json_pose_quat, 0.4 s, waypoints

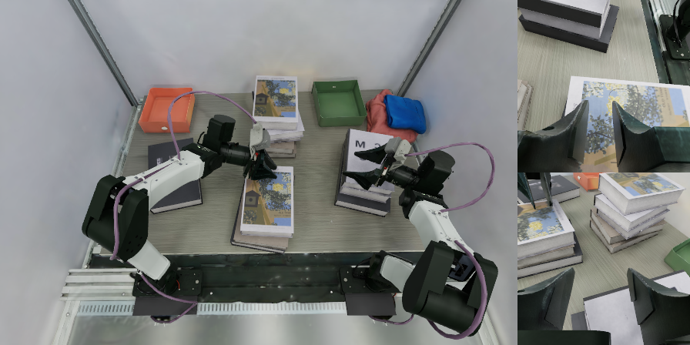R 291 -247 201, 55 83 -5, 83 -54 12, 64. L 285 -12 180, -6 -95 -30, -99 3 11, 29. Camera -112 24 853, 50 1 -87, -1 -100 -2
{"right": {"position": [0.291, -0.247, 0.201], "rotation": [0.290, -0.617, -0.383, -0.623], "gripper": 0.064}, "left": {"position": [0.285, -0.012, 0.180], "rotation": [0.456, 0.584, -0.554, 0.380], "gripper": 0.029}}

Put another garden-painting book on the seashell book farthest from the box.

{"right": {"position": [0.231, -0.119, 0.135], "rotation": [0.428, -0.552, -0.514, -0.498], "gripper": 0.091}, "left": {"position": [0.251, 0.112, 0.147], "rotation": [0.365, 0.635, -0.475, 0.488], "gripper": 0.002}}
